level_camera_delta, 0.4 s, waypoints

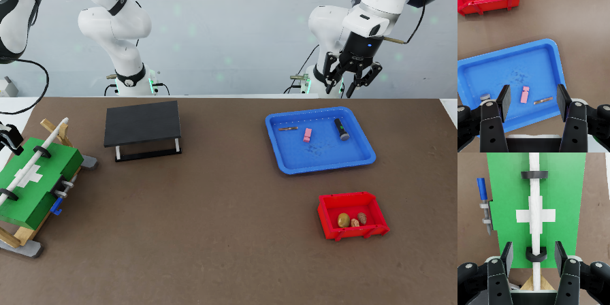R -532 593 453, 1 100 1, -96 1 29, 51. L 298 549 613, -18 97 -18, -98 -16 10, 55. Camera 847, 1 80 60, 100 -1 0

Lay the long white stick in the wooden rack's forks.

R502436520500500502501 L500500500500500500499
